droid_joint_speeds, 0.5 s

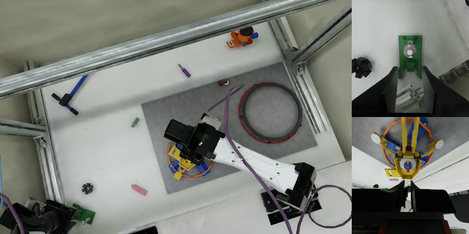R joints 48 119 111 -83 -2 91, 237 19 140, -2 1 -100, -69 -73 1, 17. L joints 46 87 55 -55 -1 -7, 155 467 61, 3 4 -100, -81 59 -1, 39. Camera 233 70 956, 18 -5 -98, -28 -96 0

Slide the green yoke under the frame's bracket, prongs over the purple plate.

[0.00, 0.00, 0.00, 0.00, 0.00, 0.00, 0.81, 0.00, 0.03, -0.07, 0.10, 0.00, 0.00, 0.56]
